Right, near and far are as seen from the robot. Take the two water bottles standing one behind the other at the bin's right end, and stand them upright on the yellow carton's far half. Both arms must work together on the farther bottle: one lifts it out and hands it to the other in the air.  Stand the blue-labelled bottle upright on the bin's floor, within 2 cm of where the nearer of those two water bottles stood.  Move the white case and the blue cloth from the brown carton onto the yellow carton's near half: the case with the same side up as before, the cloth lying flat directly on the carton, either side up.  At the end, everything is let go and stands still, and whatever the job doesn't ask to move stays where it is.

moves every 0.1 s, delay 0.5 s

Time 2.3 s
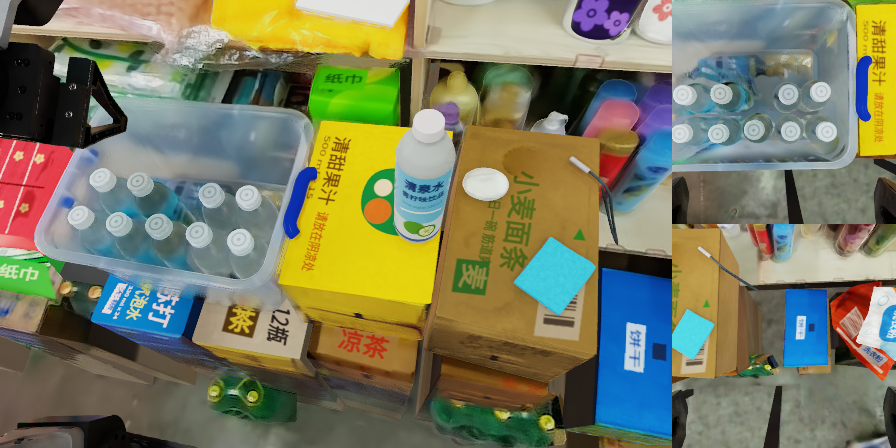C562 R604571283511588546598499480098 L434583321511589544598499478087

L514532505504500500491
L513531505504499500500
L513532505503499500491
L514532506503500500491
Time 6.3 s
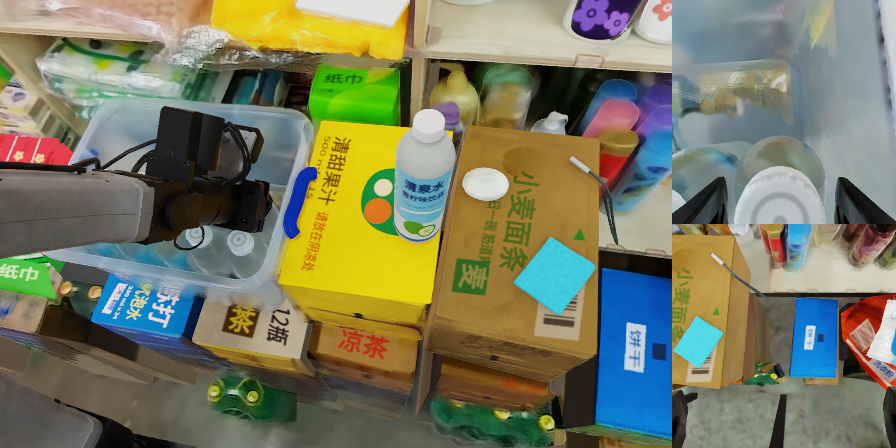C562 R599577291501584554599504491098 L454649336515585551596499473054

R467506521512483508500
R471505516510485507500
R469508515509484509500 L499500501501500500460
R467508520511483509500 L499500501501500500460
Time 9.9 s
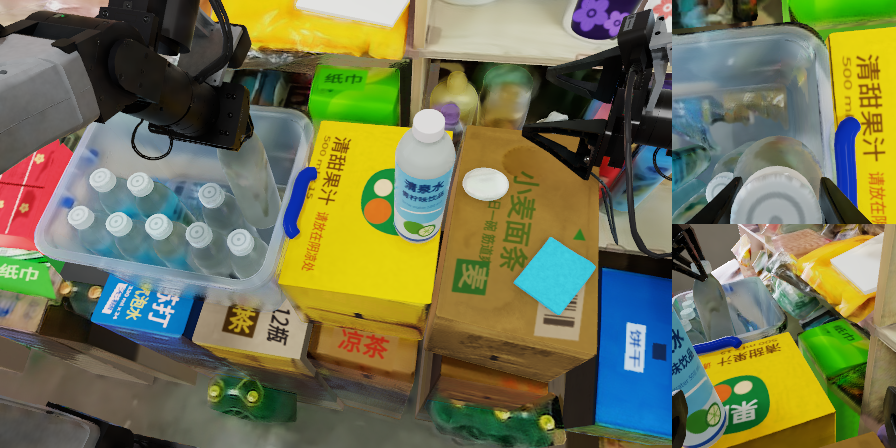C562 R544610342410515541543511590098 L457613343513588545596500473038

R477504509500489505500 L512440515510501497490
R474501511502489505500 L517444514506502498490
R471500513503489505500 L520443514506502498490
R465503511499492503500 L530454520509504496490
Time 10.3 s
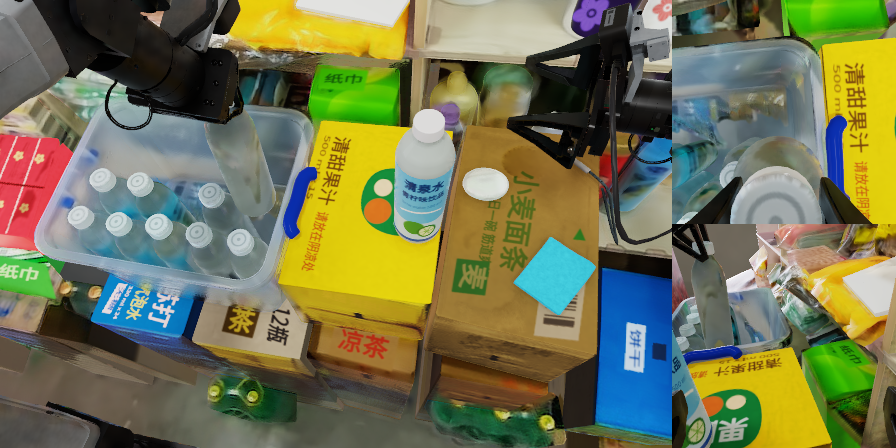C562 R539611347406507533533503594098 L457598343513588545596500473038

R460503510496495502500 L537469522510506496490
R457499511498498501500 L542483521508507496490
R467498511 L533486516506505497490
R468500513 L532483518508505496490
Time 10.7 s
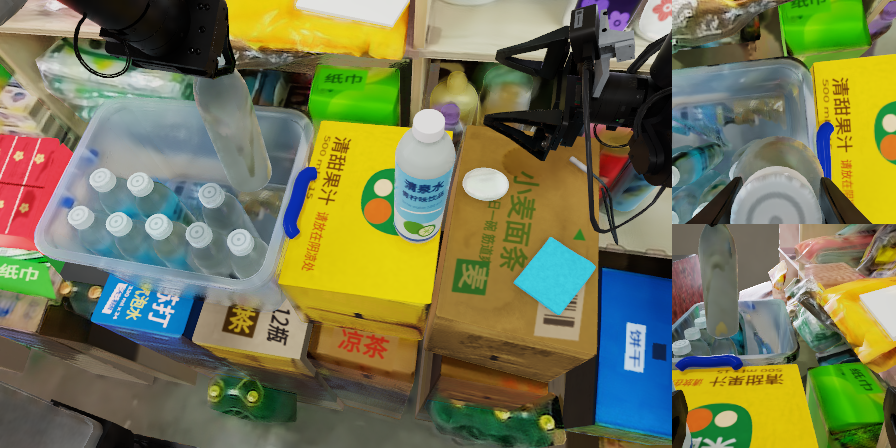C562 R530613351403501523523498597098 L461586347513589544596500470038

R466501515 L535478520509506495490
R460501517 L542478522510507495490
R467500513 L535478517509506495490
R466500512 L529479513508505495490
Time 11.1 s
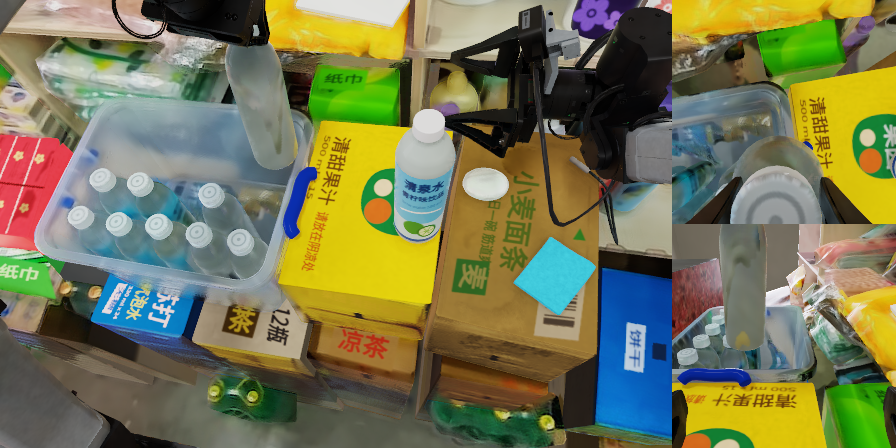C562 R518614352401500517517500599098 L471589351516589542593500464038

R466500514 L524476513508505495490
R465500516 L524473513509505495490
R473500511 L521473509508504495490
R477500510 L515473504507503496490
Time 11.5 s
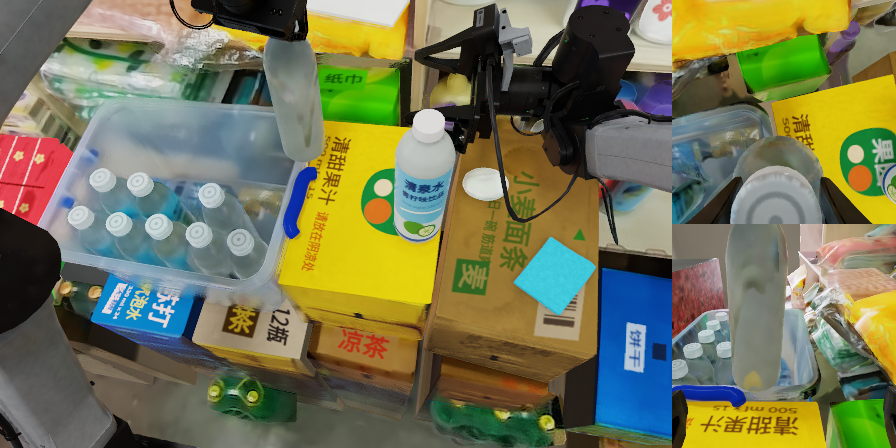C562 R507615354401501517517500599098 L480592357519589542591500459038

R481499511 L510471502507503496490
R481498511 L508470502508502495490
R482499508 L508470503508502495490
R484499506 L508470502508502495490
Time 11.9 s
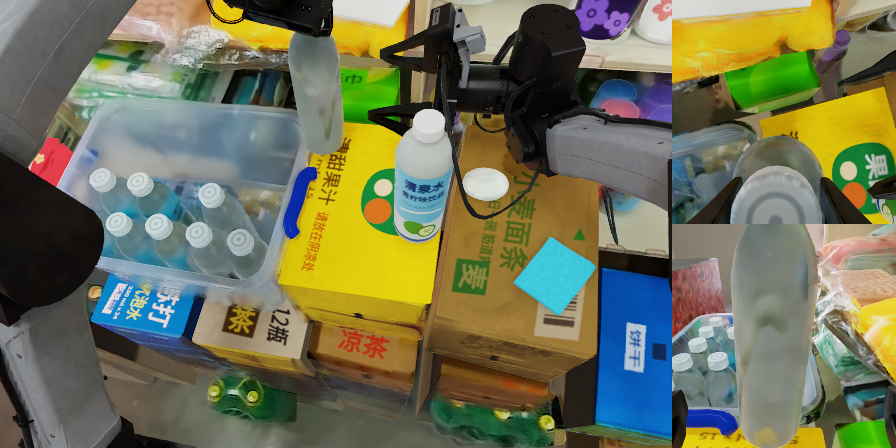C562 R496615356401501517517500599098 L486594360520588542590500456038

R486499506 L507471502508502495490
R487499506 L506477501506502496490
R487499506 L503482499504501497490
R487499506 L501485498503501498490
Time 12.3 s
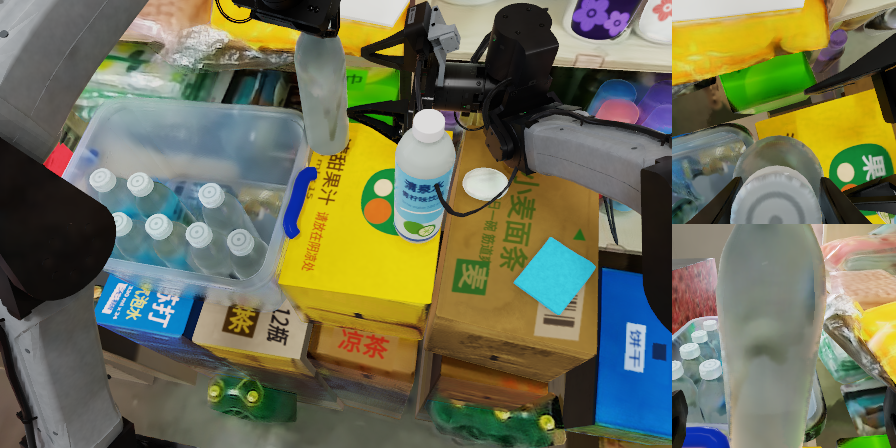C562 R492615358402501518518500598098 L486593361520588542590500456038

R487499506 L500489497
R490499505 L499492497
R492499504 L499492498
R494499503 L499493498
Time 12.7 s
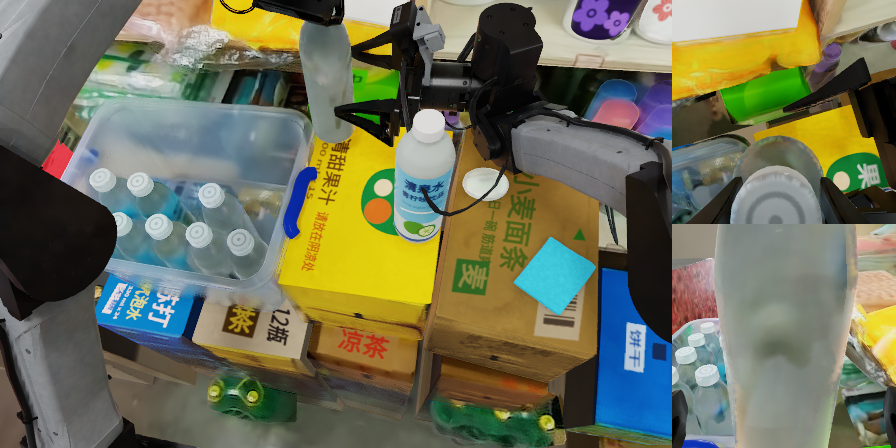C562 R489615359402501518518500598098 L488589362523586546589500455038

R495499503 L499496499
R495500503
R495500503 L499502500
R496500502 L499502500
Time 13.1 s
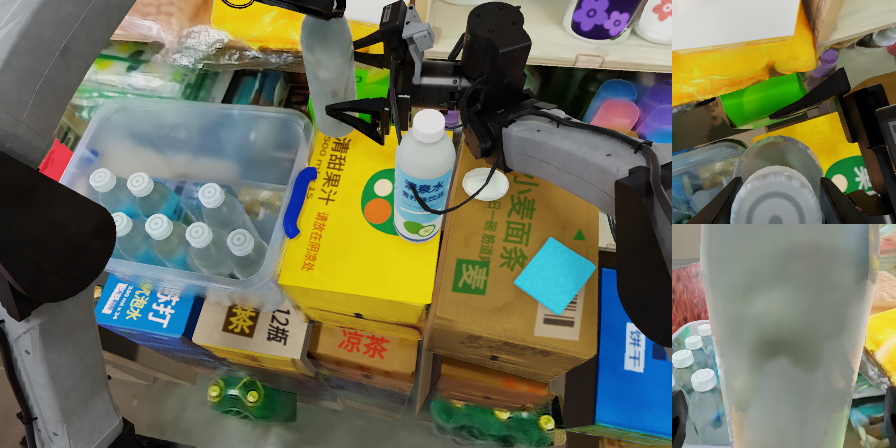C562 R487615359402501519519500598098 L488587361524585547589500454038

R498500501 L500502500
L500502500
L500502500
hold
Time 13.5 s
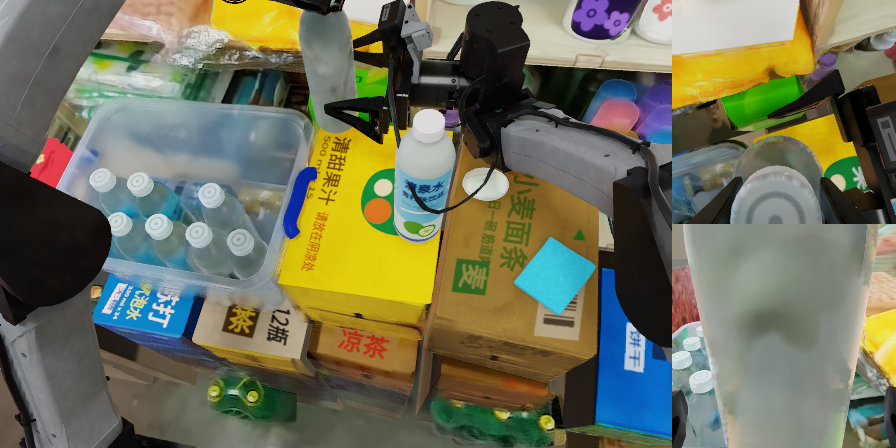C562 R486615360402500519519500598098 L488586361524585547589500454038

L500502500
hold
R500501500500500500460 L500502500
R500501500500500500460
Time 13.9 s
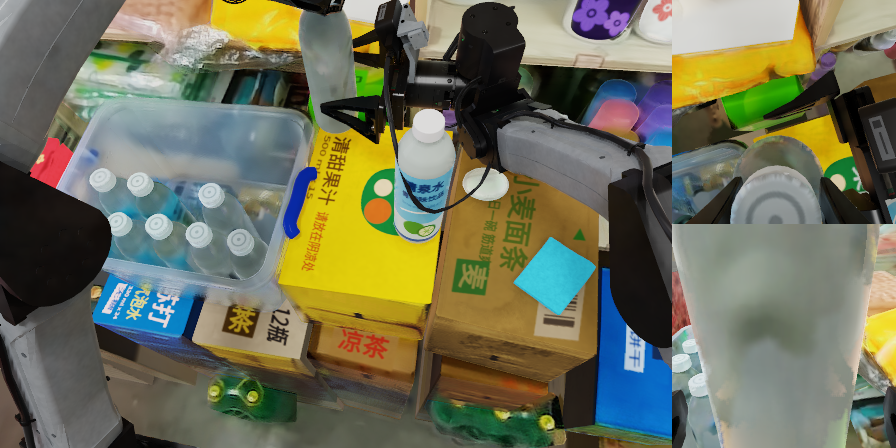C562 R486615360402500519519501598098 L488586361524585547589500454038

R500500500500500500460
R500499500500500500460
R501499501500500500460 L500502500
R501499501500500500460 L500502500
R501499501500500500460 L500502500
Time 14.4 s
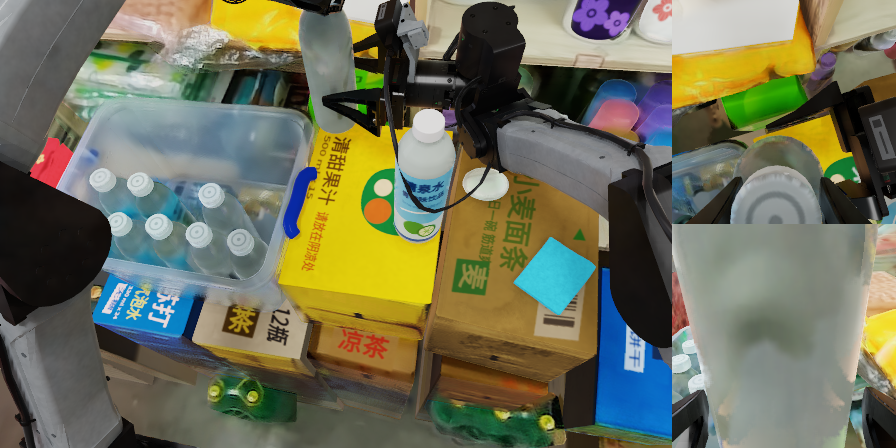C562 R486615360402500519519501598059 L488586361524585547589500454038

hold
hold
hold
L500502500499500500519
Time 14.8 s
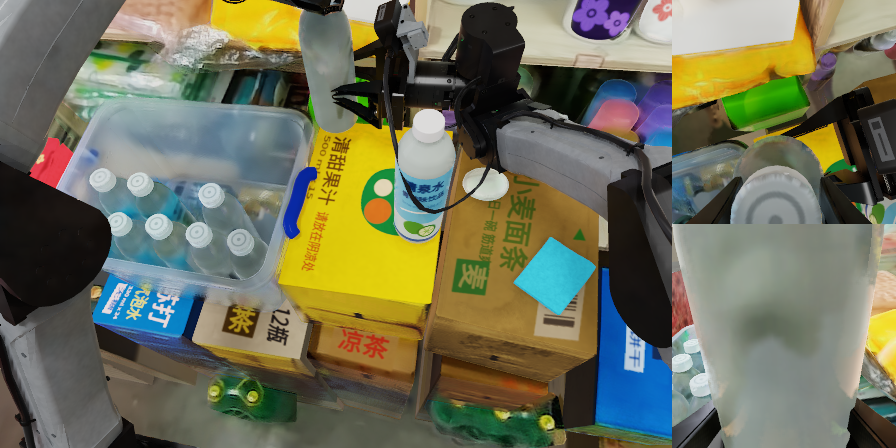C562 R485615360402500519519501598050 L488586361524585548589500454038

L500502500500500500519
L500502500500500500516
R500488500504500502490 L500507500
R500474500507500502490 L500515501496500502500
R500472499507499502490 L500517501496500502500
R500475499506499502490 L496509493496500502500
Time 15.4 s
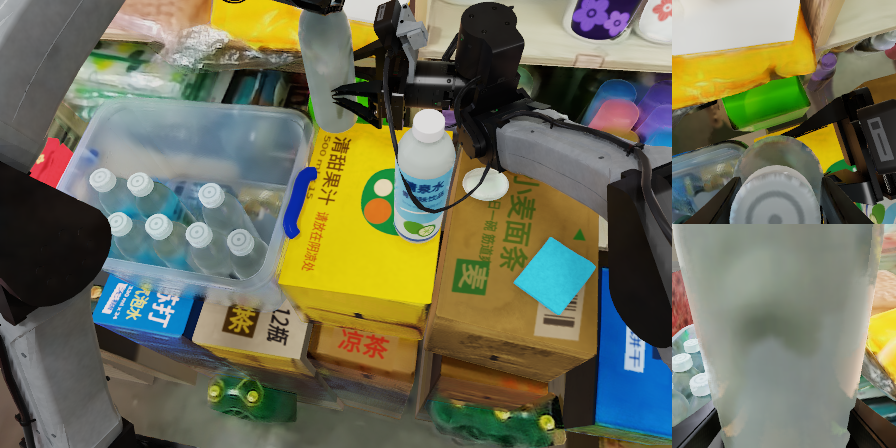C562 R485621360402503519519506598050 L488584361525583549589500454055

R499475499505499502490 L491502484496500502500
R507479497505499502490 L483498473496500502500
R515482496504500501490 L476490465
R520487494 L473483463
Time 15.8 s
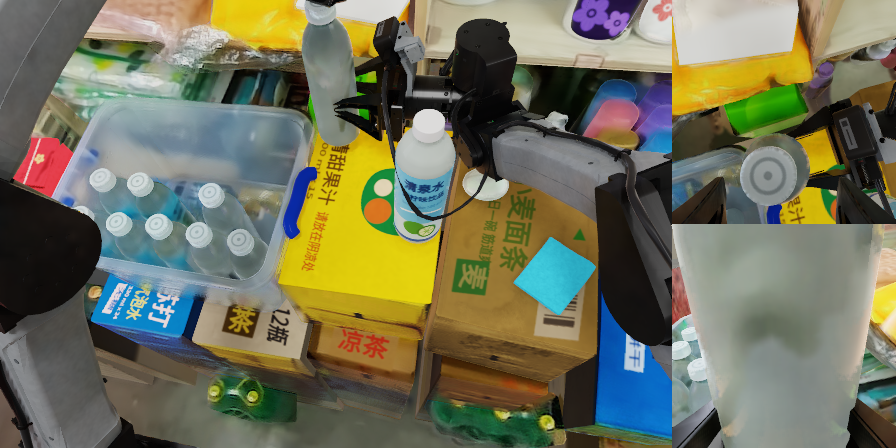C562 R485622360402503519520506598050 L488582361526582550589500454055

R532496493 L470492467
R541505492 L468507471
R546512491 L465520473
R533510493 L473518483
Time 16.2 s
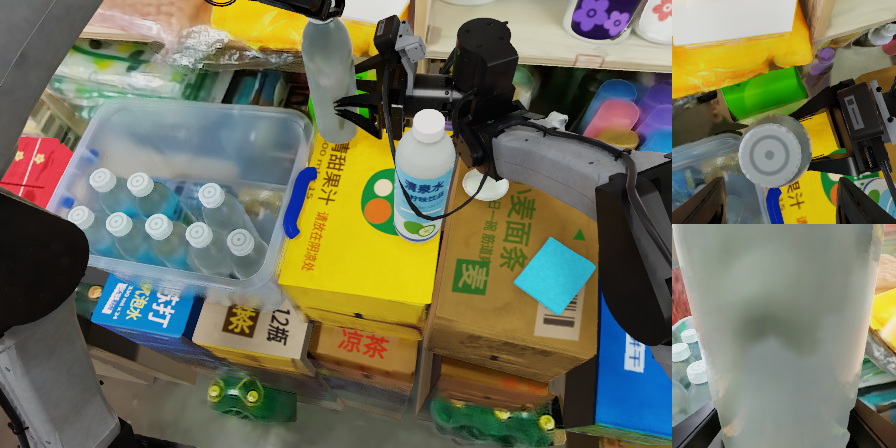C562 R486620360402501519519503598050 L485583354524585546589500454055

R529510491 L474516482
R528509488 L472517480
R530510485500497500490 L465521474
R523508488500497500490 L474513482
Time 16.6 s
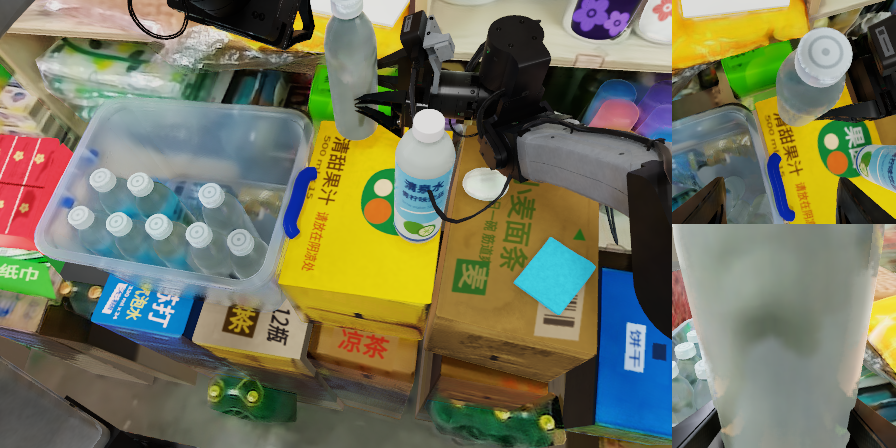C562 R498620358402500521521502598050 L475582342526584548589499454055

R519511492 L477517482
R514513493 L476524481
R511518492498498499490 L470531474
R508519492496498499490 L478521482
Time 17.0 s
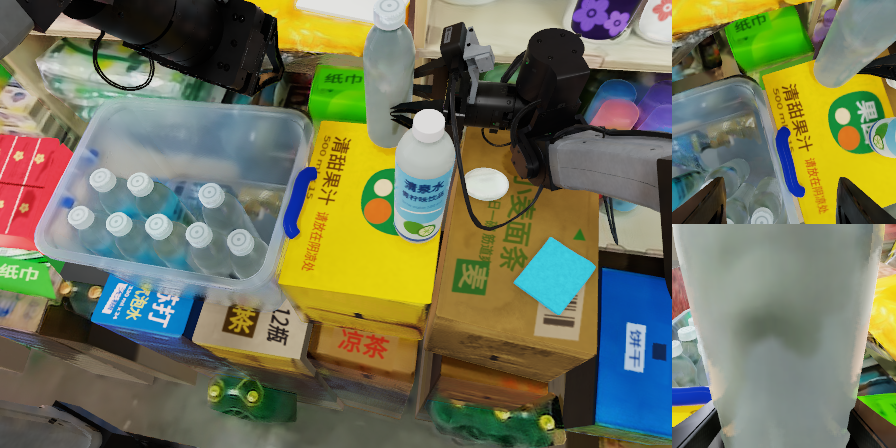C562 R507623356402500521521501598050 L467587335525584548589499454055

R508523494496499499490 L482523484499499501500
R507527495497499499490 L482531484499498501500
R507533495496500499490 L478541479498496501500
R507534496495500499490 L482529485498497501500
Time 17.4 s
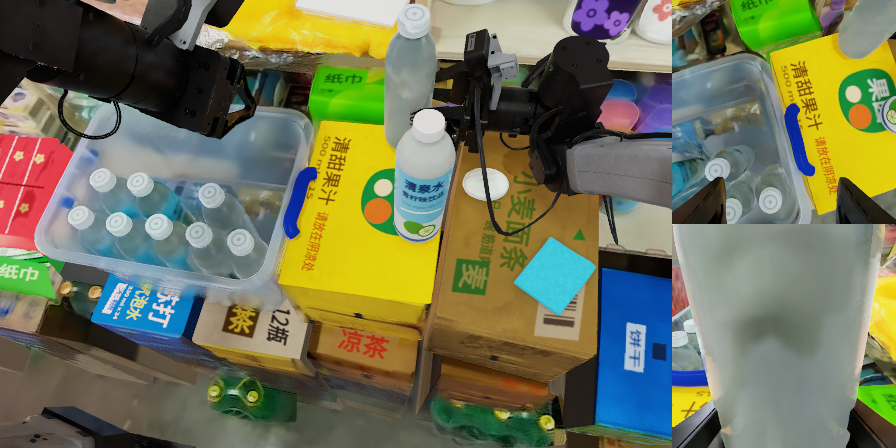C562 R510623356402499520520499598050 L461592329525584548589499454055

R506536496493500499490 L486531487498496501500
R506537496492500498490 L489536489499495501500
R506538496491500498490 L487547484497493501500
R506538497491501498490 L488535488497494501500
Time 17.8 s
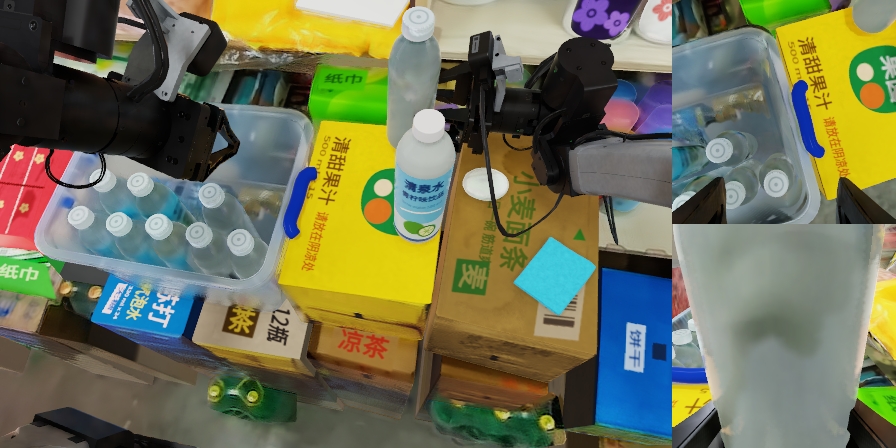C562 R511623355402498519519496598050 L457600323525583549589500455055

R506538497491501498490 L489534490497493501500
R505535497492501498490 L491533493499492502500
R503527497494500499490 L490537490497492502500
R501513498 L489533490497492503500
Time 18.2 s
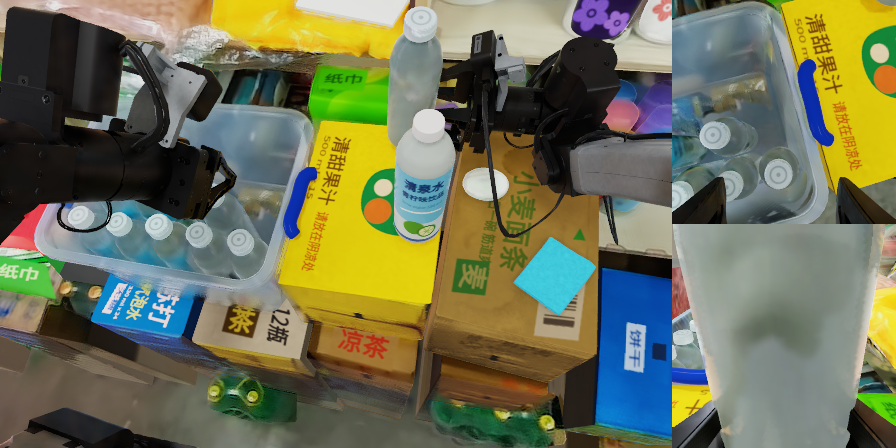C562 R511622355402497518518495598050 L454611319525583550590499457055

R500508498 L491527492498493502500
R500508499 L493518494498495502500
R500507499 L493517494498495502500
R500507499 L494516495498496502500
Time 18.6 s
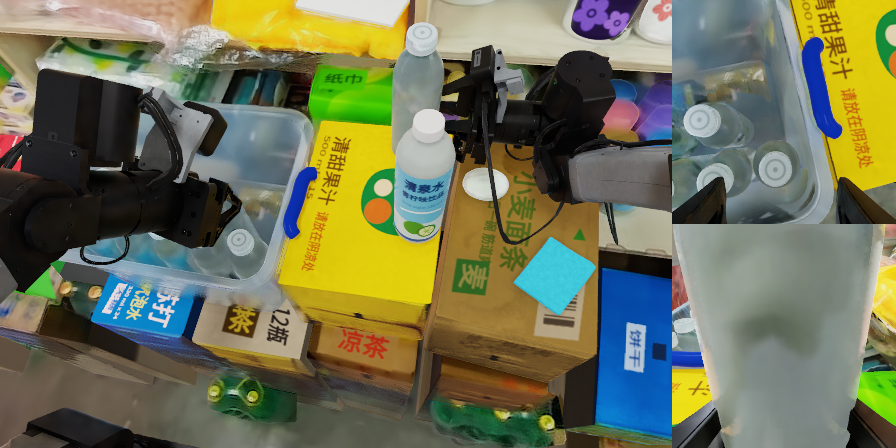C562 R512629354402500519519500598050 L453618318523583551592498461055

R500507499 L493519494498496503500
R500507499 L493518494498496503500
R500507499 L493518494498496503500
R500506499 L493518494498495503500
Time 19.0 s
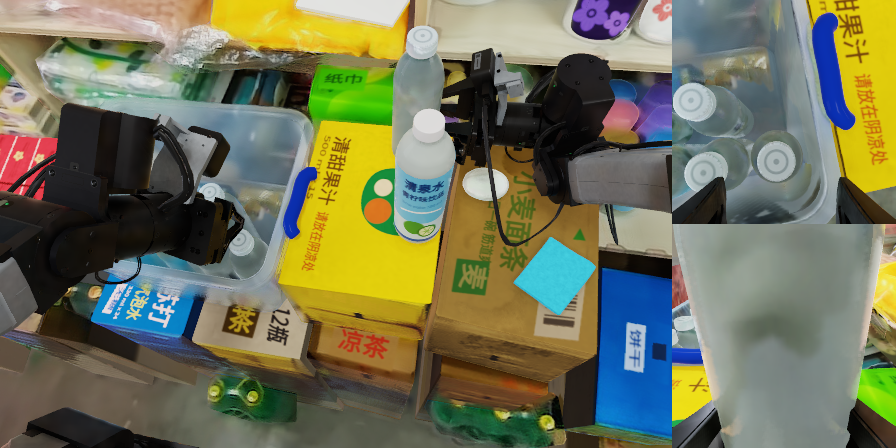C562 R512629354402499519519500598050 L453623316522583551593498464055

R500506499 L493517494498496503500
R500506499 L493515494497496503500
R500506499 L493513495497496503500
R500506499 L494511496498497502500
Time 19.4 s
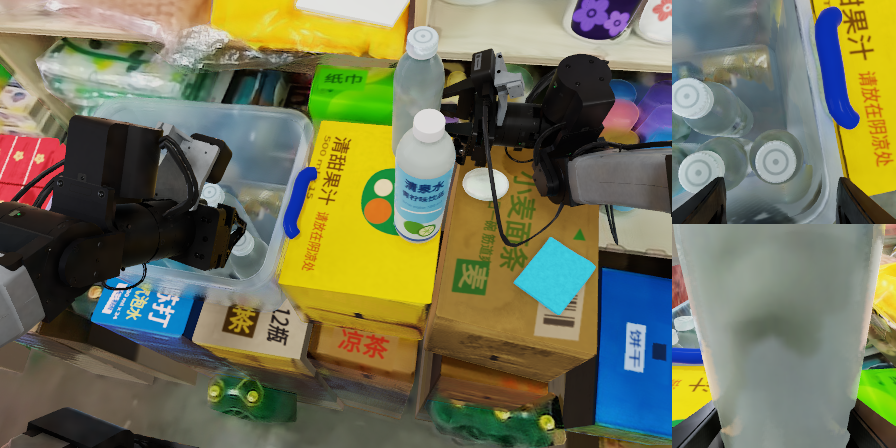C562 R513629354402499518518500598050 L452626316521583552594498465055

R500506499 L494511496498497502500
R500506499 L494511495498497503500
R500505499 L494511495497497503500
R500505499 L495508497498498502500
